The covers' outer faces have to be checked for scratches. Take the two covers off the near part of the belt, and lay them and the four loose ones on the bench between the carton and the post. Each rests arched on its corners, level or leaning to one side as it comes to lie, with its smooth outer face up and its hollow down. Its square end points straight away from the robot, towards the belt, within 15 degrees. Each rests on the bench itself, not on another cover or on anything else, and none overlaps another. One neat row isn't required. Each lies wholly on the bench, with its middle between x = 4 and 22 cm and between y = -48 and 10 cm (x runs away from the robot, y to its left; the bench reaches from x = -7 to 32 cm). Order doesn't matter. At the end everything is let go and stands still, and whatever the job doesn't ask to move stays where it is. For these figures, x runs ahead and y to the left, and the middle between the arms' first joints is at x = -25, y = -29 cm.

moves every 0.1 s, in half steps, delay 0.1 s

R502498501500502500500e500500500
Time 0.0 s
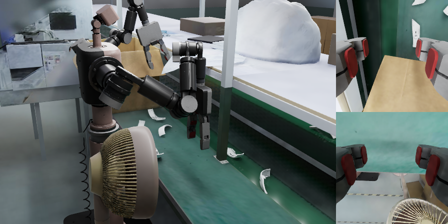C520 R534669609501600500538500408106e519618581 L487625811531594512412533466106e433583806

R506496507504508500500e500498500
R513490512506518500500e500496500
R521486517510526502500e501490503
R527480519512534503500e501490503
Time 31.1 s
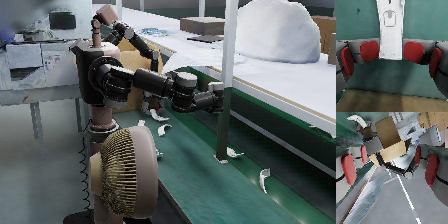C520 R501643691450513585420455460106e514609562 L474715813495600505414498449008e439573786

hold
L501488498
L502476496500500500505
L505450476494498498500
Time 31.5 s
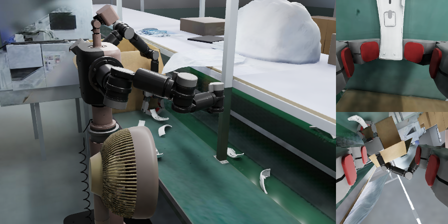C520 R501643691450513585420455460106e514609562 L474714812495600505414498449008e438571786

L508430458488498497500
L515426426474494494500
L519432395465490490500
L521436383461490491500
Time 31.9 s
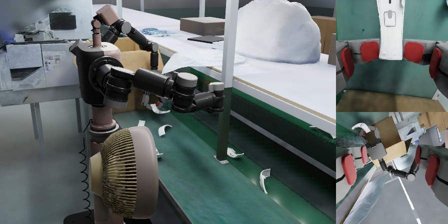C520 R501643691450513585420455460106e514609562 L475701800498600491416494446008e434564788

L520438381460490492500
L519442383460490492500
L518442380458490492500
L518442380459492490500
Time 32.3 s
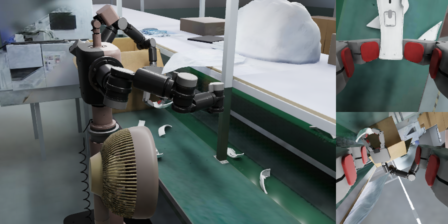C520 R501643691450513585420455460106e514609562 L479688775506592462420482443008e428560795

L518442380459494490500
L516440379457494489500
L516440379458492487500
L515440379458494487500
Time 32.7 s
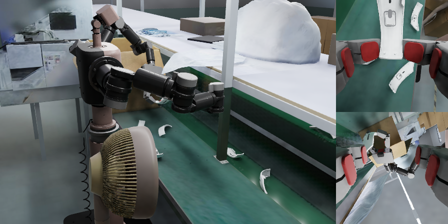C520 R501643691450513585420455460106e514609562 L484675749516575436420471447008e422561803

L513440378458494485500
L512440380458494485500
L512436380458496485500
L510446396464496488500
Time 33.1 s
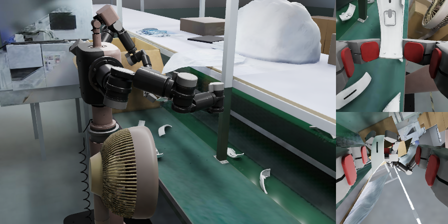C520 R501643691450513585420455460106e514609562 L487663723526550417419465453008e418569813

L507456412470498490500
L505470439480498492500
L502482464487498495500
L500490483494500498500
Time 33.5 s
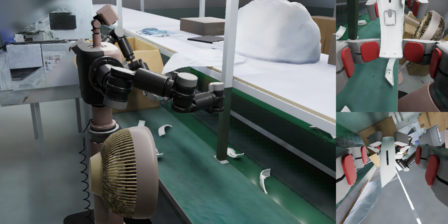C520 R501643691450513585420455460106e514609562 L489655707531532410417463459008e419579817

L500498496
hold
hold
R499500508501500498495
R498500516501500498495
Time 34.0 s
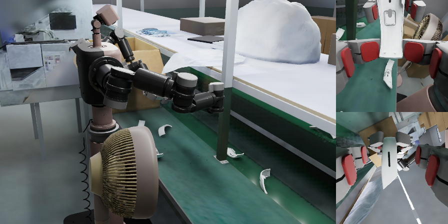C520 R501643691450513585420455460106e514609562 L488654706531530410417462459008e420580818

R491500533500498500489
R486500546500496500489
R478502549500498500495
R474504548500500500489
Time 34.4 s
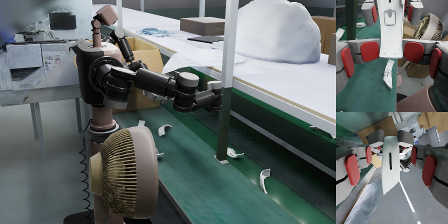C520 R499644698449513585421455459065e515610567 L488654706531530410417462459008e420580818

R478504532500498500521
R486502518500498500495
R494502509500500500489
R498502504500500500489
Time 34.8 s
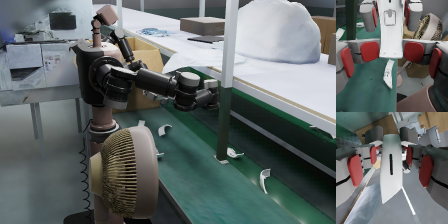C520 R495644704448513585421455458063e516610570 L488654706531530410417462459008e420580818

R499500502500500500489 Le495510507
R499500502500500500489 Le494510509
R498500504500500500489
R495500507500500500489
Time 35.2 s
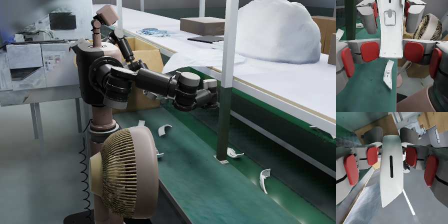C520 R494644705448513584421455458041e516610571 L489653706530530410416463460009e419581818

R493502508500500500489
R497502507500500500489
R497502507500500500489
R495500507500500500491
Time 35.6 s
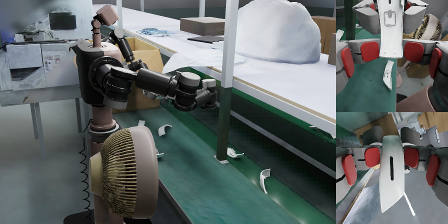C520 R493644707448513584421455458021e516611572 L488653705530530409416463460009e419581818

R498500504500500500493
R499500502500500500494
R500500500500500500495 L499500502499500502540
R500500500500500500495 L499500502499500502540
